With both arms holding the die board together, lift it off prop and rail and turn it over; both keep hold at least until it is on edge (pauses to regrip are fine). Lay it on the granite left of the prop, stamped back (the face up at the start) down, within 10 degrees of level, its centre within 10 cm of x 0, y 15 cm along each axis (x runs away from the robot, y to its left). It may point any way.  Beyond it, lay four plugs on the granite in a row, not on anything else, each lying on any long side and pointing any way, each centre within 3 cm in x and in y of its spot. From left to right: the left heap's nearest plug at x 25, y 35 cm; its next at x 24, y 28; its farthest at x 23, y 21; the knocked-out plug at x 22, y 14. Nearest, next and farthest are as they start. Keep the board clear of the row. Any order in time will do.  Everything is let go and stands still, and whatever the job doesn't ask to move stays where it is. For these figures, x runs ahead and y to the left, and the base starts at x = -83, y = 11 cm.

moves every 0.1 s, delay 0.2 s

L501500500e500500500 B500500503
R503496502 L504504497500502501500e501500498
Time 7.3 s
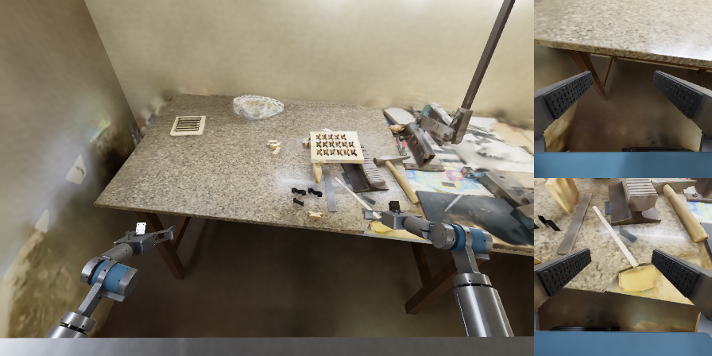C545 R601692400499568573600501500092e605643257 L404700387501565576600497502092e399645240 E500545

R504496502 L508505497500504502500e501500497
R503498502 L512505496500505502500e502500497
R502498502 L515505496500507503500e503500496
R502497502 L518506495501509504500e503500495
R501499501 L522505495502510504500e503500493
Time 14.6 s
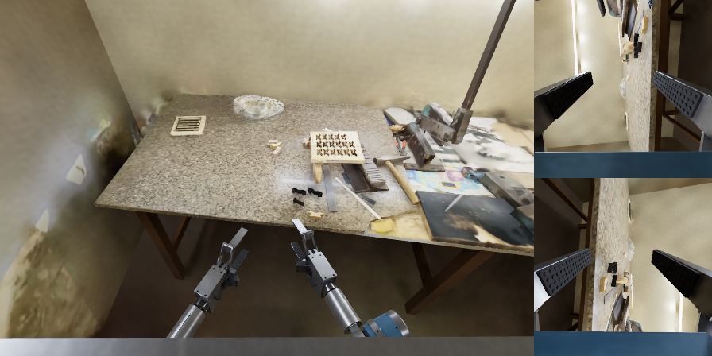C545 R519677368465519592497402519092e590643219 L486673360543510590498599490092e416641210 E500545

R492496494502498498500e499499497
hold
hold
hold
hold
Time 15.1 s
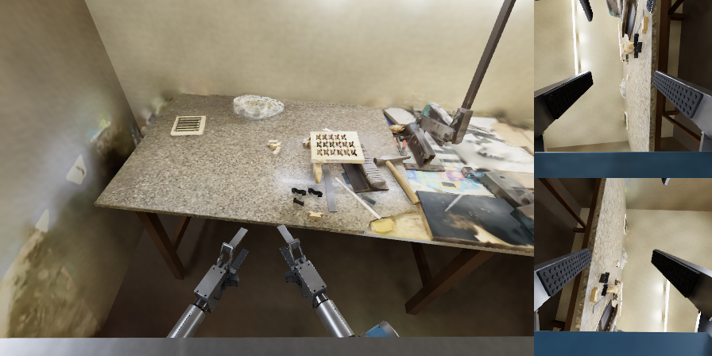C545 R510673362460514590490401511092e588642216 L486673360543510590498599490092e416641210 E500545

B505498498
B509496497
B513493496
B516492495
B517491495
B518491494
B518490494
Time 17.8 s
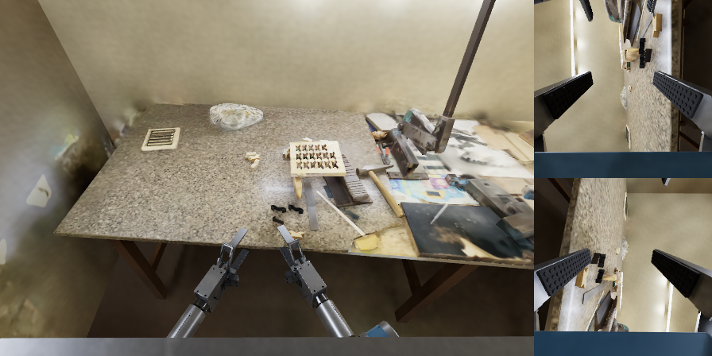C545 R505670358460515591490401512092e582639212 L481670356544510589498599490092e410638207 E500545

B518491494
B518491494
B518490494
B518490494
B517490494
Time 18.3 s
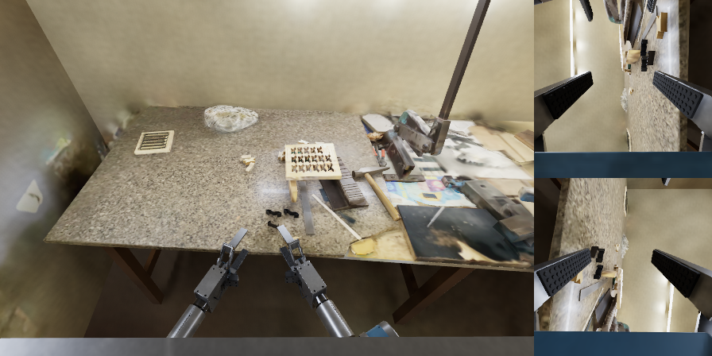C545 R509671360460515591490401512092e586640214 L484671358544510589498599490092e414639209 E500545

B517491494
B517491495
B517491495
B518491495
B518491494
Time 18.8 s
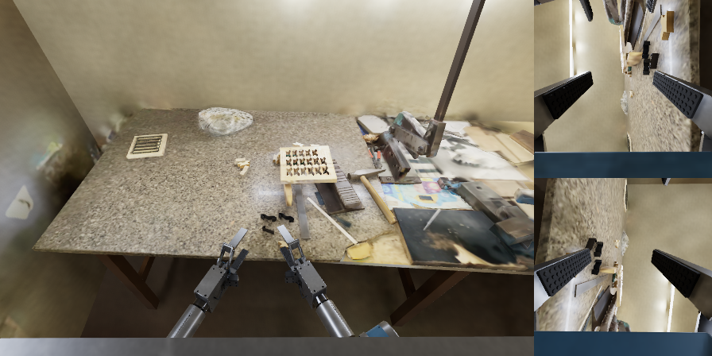C545 R513667360460515591490401512092e590636213 L489667358544510589498599490092e418635208 E500545

B518491494
B518491494
B517490494
B517490494
B517490495
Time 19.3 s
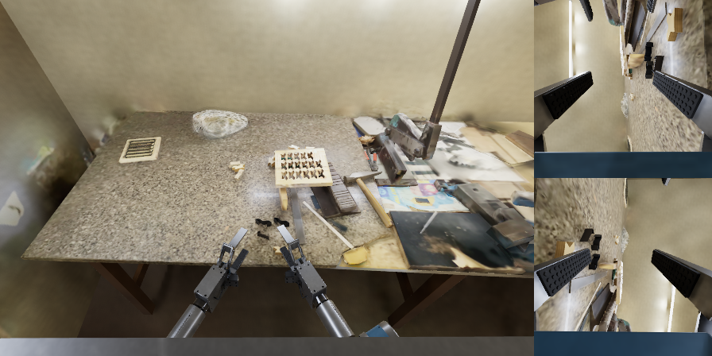C545 R510670360460515591490401512092e587639213 L486670358544510589498599490092e415638209 E500545

B518491494
B518491494
B518491494
B517491494
B517491495
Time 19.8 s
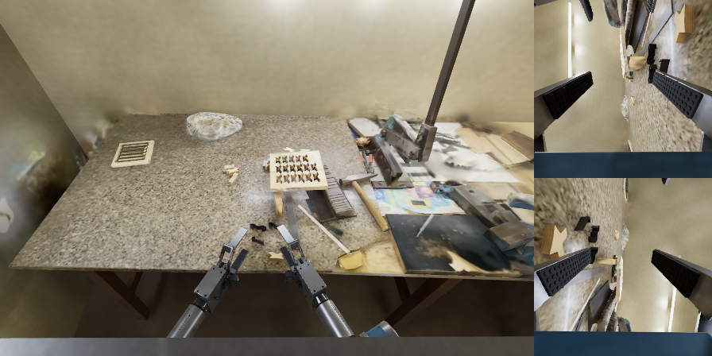C545 R508671359460515591490401512092e585640212 L484671357544510589498599490092e413639208 E500545

B517491495
B518491494
B518490494
B518490494
B518490494
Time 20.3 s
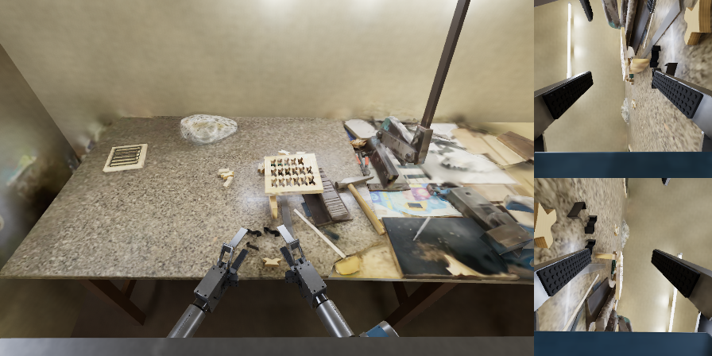C545 R508674362460515590490401512092e585643215 L484674360544510589498599490092e413642210 E500545

B517491495
B517491495
B517491494
B518491494
B518491494
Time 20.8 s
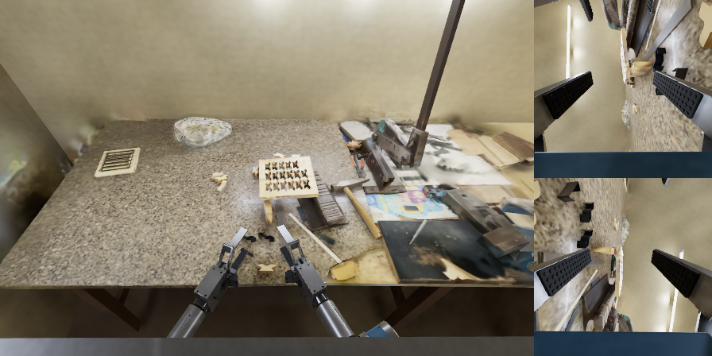C545 R511669360460515591490401512092e588638214 L486669358544510589498599490092e416636209 E500545

B518491494
B518491494
B517491495
B517490495
B517490494
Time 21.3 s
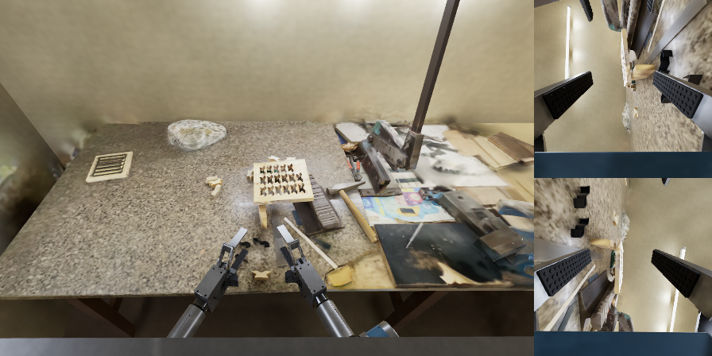C544 R510669366460515590490401511092e588638220 L486669364544510589498599490092e416637215 E500545

B518490494
B518491494
B518491494
B518491494
B518491495
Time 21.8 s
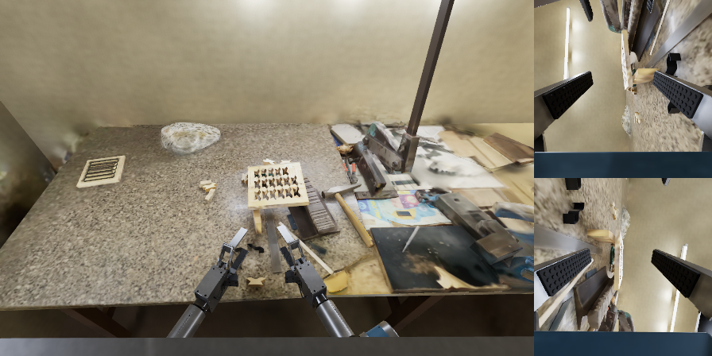C545 R511671360461515591490401512092e586640212 L487671358545510589498599490092e414639210 E500545

B518491495
B518491495
B517491494
B517491494
B517491494
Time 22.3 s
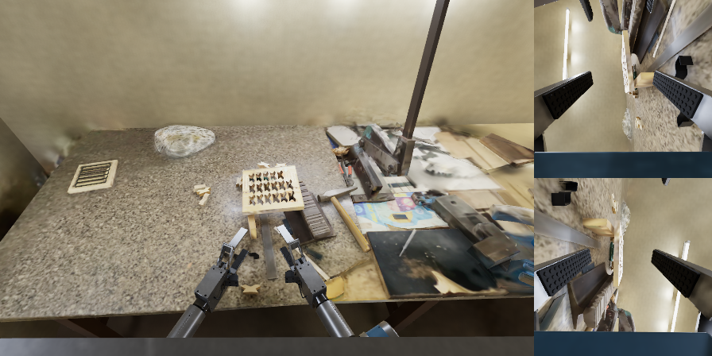C546 R512672358459515590490401511092e591641213 L487672356543510590498599490092e419640206 E500545

B517491494
B518491494
B518491495
B518490495
B518490495
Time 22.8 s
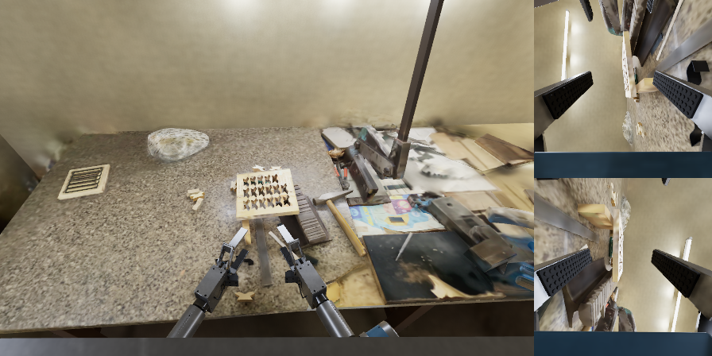C545 R510669359460515590490401512092e587638213 L486669357544510589498599490092e415637208 E500545

B518490494
B518491494
B518491494
B513493496
B508495497
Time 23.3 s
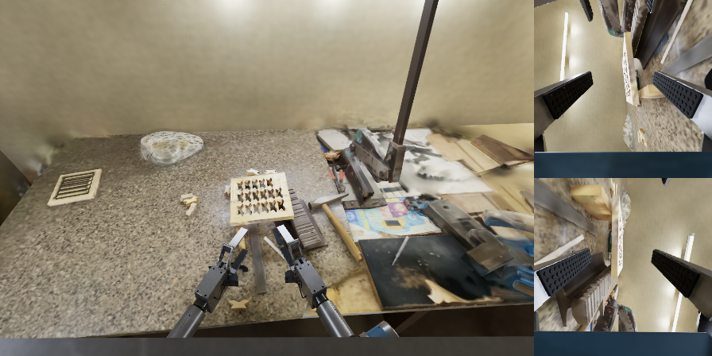C545 R507670362460515591490401512092e584639215 L483670360544510589498599490092e412638211 E500545

B504497499
hold
hold
hold
R500502505499500500460 L502502505499499500460
R500505510499499500460 L504504510498498499460
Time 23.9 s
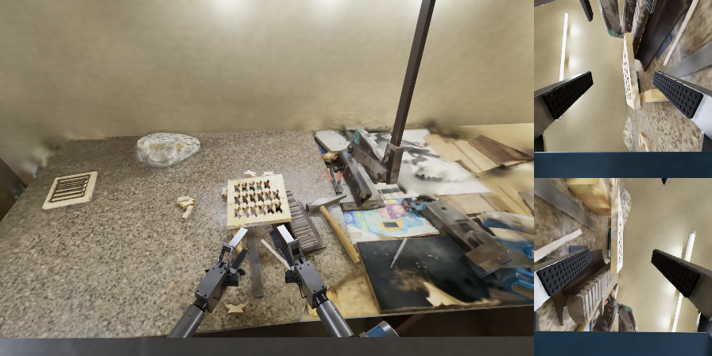C545 R514671364460515590490401511092e593640218 L490671362543510590498599490092e421638212 E500545

R500505512499499499470 L505505512499498499469
R500505512499500499489 L505504512499498500489
R499504512499499499500 L504504512499497500500
R499504511 L505504513499497499500
R500503509499500499500 L504503510
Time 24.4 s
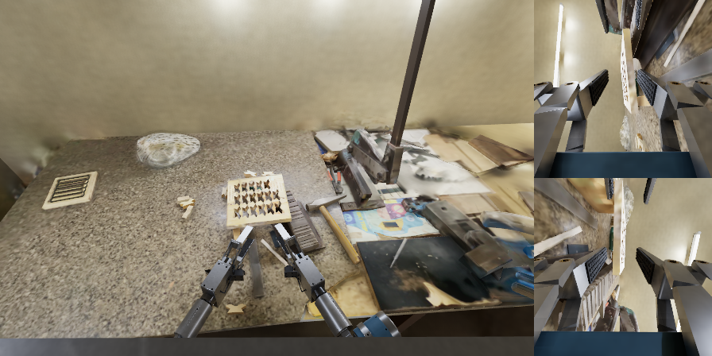C545 R514673368459517589489402513049e594641224 L493673367540512591500599487049e428638215 E500545

R499503509498500500500 L503503509499499500500
R499504510498499500500 L504505511498498500500
R500504511 L505504512498498499500
R499504512499499499500 L505504512499498499500
R499505512 L504505513499498500500
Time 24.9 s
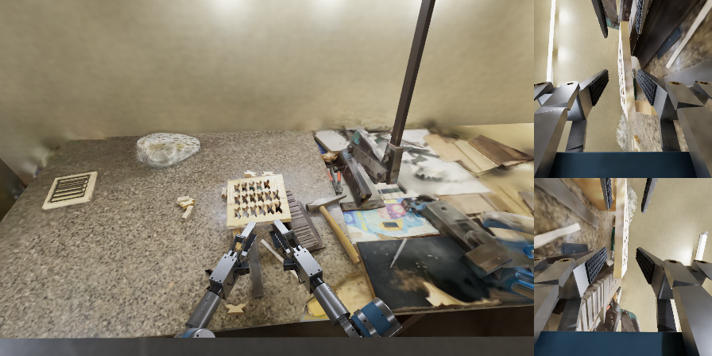C545 R513675374458520588488402516049e597643231 L495676372537514592502599484049e435638220 E500545

R500505512499499499500 L504505513499498499500
R500503508 L504503509499498499500
R498501508501500500493 L503501510500499499493
R495502510502500501493 L504501512502499498493
R495502510503500501495 L505501513503499499495
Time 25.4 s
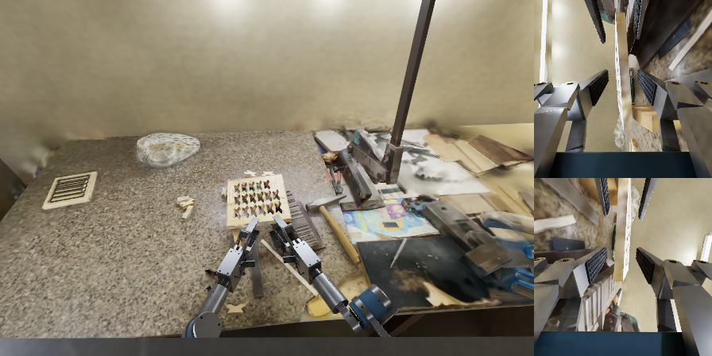C545 R513678379457522588486402517048e598643239 L497678378534515593503598483048e438638226 E500545

R495501511503500501500 L504501513503500499500
R494502510503500502500 L504500513504500499500e481507527
R496501508503500502500 L503501510503500499500e484505523
R496500507503499501492 L503501510503500499491
R496500507503499501492 L503500510504499499491
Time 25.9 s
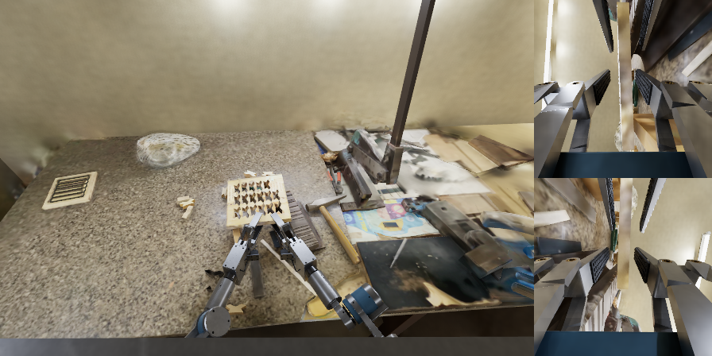C545 R511680384456517588489401513043e593643242 L499679385534509594506599488043e431641238 E500545

R497500507503500502495 L502499509504499499495
R498500504503500502466 L501500504503500499466e486502521
R499500501503500501466 L500500501503500499466e485501519
R500493500502500501480 L499495501502500500480
R501488500501500501483 L500488501501500501482
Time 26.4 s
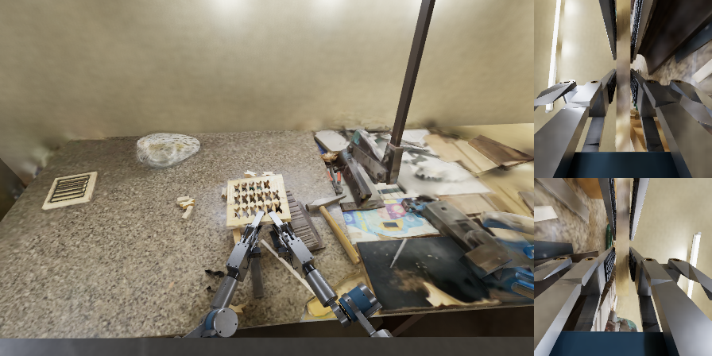C545 R509679387455510589492401507019e589643244 L500680388533503594509599494019e426642248 E500545

R500487500500500500483 L500486500500500500482
R500487500500500500483 L500486499500500500482
R500487500 L500486500e495501496
R500490500 L500490500e494501499
R500495500 L500496500
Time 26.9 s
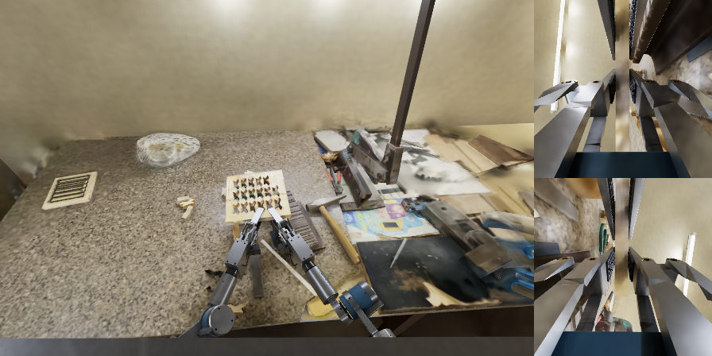C545 R509673388455508589492400505018e590643244 L500674388533502594508600495018e425643246 E500545

hold
hold
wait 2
R501495498497505500490 L501494500497504500490
R502489497494509499490 L502489500494509499490
R500491497495507499490 L501492499495507498490
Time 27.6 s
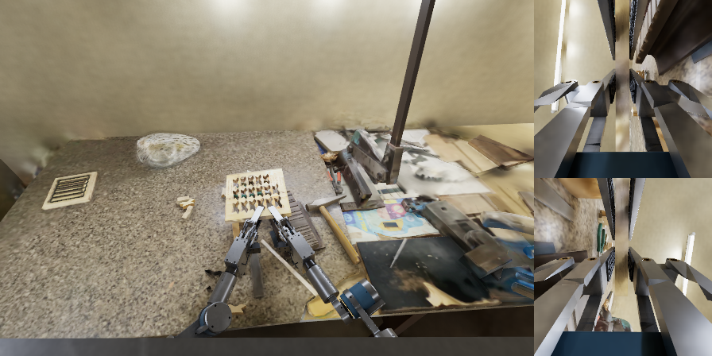C545 R509671387457509590492401506018e589643242 L501672388534503594508599494018e425642245 E500545

R500492497495507500490 L501492499495507499490
R501489497494509500490 L502489500494510499490
R500491496495507499490 L500491499495507498490e528491492
R501491497495505500490 L501492499495504500490e504499499
R502489497494504500490 L504489499494504500490
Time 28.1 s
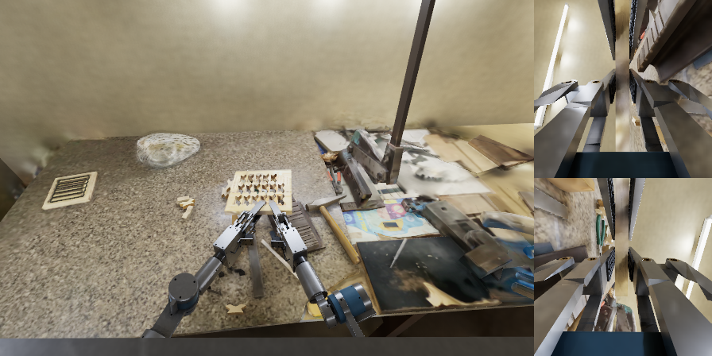C545 R510665386471519594493402517018e573639233 L501666388549511586508598483018e436640236 E500545

R503488498493504500490 L503488499494504501490
R503488498493504500490 L503488499494504501490
R502489498494503500490 L502490499495503500490
R502489498494503500490e498500505 L503490499495503500490
R502488497494504500490e500502509 L503488499494503501490
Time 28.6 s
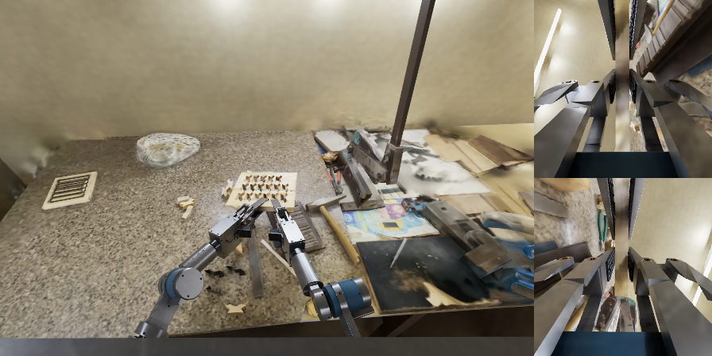C545 R511659385478530593494405529018e564635229 L503661387555521581507595470018e438639238 E500545

R503487497494504500490 L503486499493503501490
R503487497493503500490 L503487498493503501490
R502490498495502500490e500501512 L502490499495502500490e487504514
R502491498495502500490e504504516 L501490499495502500490e485504516
R503489497493502501490 L502489498494503501490
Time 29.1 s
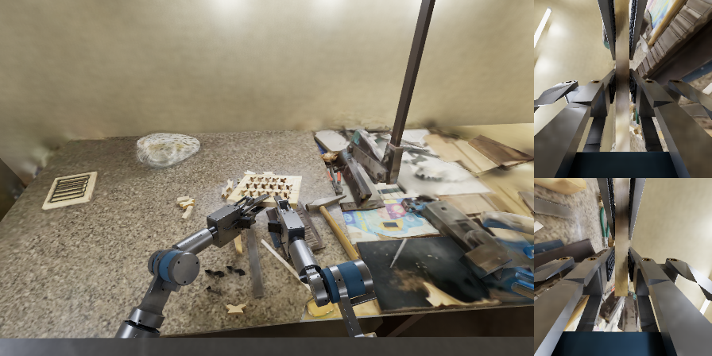C545 R513653383484541590497409541018e560633233 L505655386560531574503591459018e437639243 E500545

R503487497493503501490 L503487498493503501490
R502487497493503501490e494498521 L503487498493503501490e487500526
R501492498495502500490e508505523 L501490500496502500490e477503521
R502491498495502500490 L501492499496502501490
R503488496493502501490 L503490496493502502490
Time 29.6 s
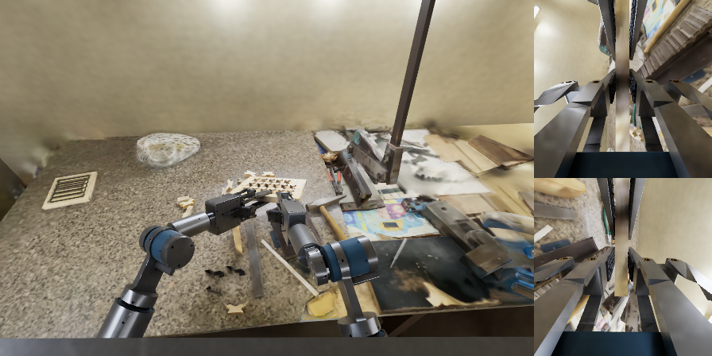C545 R514647382488552585500415552018e557632241 L507649385563540566500585448018e432640254 E500545

R502486496493502502490e496495526 L503486497492502502490e485496532
R502488496493502502490e502498530 L502487498493502501490e475496534
R502488497493502501490 L501488497493502501490
R502487495492502501490 L502487495492503502490
R503487494491502502490e503492537 L503486495492503502490e486487537
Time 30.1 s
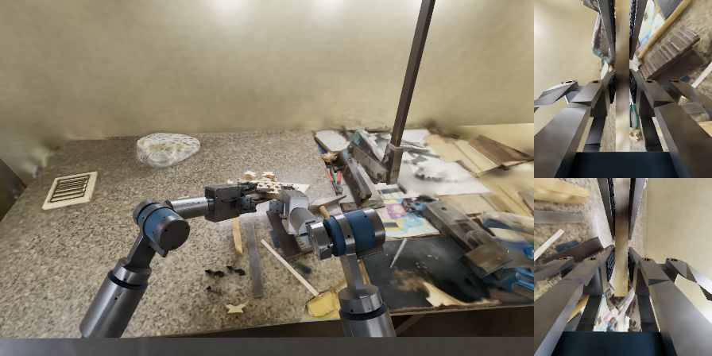C545 R516642379489562578505422563018e556631254 L508644382564551558495578437018e425638268 E500545

R502490497494501501490e507495532 L502489497494501501490e478489531
R502490497494501502490 L501490497494501502490
R503489494491501503490 L502490494491502503490
R502488493490501503490e502485534 L503487494491502503490e491478536
R501492496495501501490e509493527 L501491497495501502490e482484527
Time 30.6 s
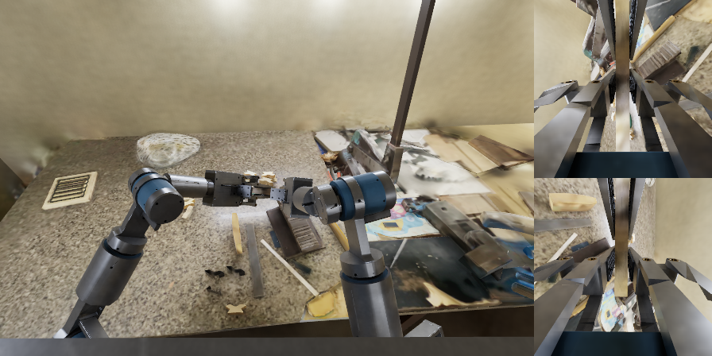C545 R517637376489573568510433574018e555626268 L509639379564561547490567426018e421631283 E500545

R502492496495501502490 L500493496495501503490
R502491492491500503490 L502491492491500503490
R502490492491500503490e505484529 L502489493491501503490e496476528
R502491491490500504490e511485531 L501490492490501504490e492473530
R502492490489500504490 L501490490490500504490
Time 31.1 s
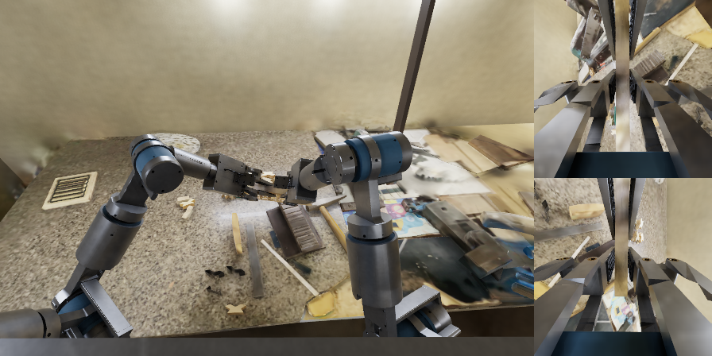C545 R518632373486582556515446583018e555619281 L510634376561571536485554417018e419621297 E500545

R502493492491500503490 L501491492492500503490
R502494491491500504490e510488521 L501494491491500504490e498475521
R501495488490499504490e515487524 L501494489489500505490e497470523
R502496491491499503490 L500494492491499504490
R502497490491498504490 L500496490492499504490
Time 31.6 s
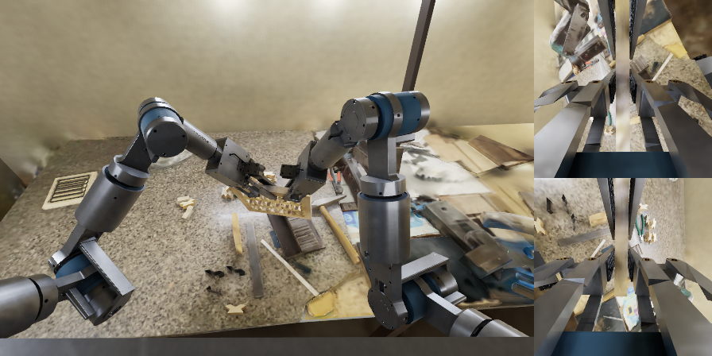C545 R518628367480589540519464591018e559611294 L510630370555581521481536409018e419608309 E500545

R501498487490498505490e511491514 L500497487490499505490e500476515
R501499489491499504490e514493515 L501497489491499504490e496475515
R501500490492498503490 L500497490492499504490
R501501488491498504490 L500499487490498504490
R501501487491498504490 L500500487490498504490
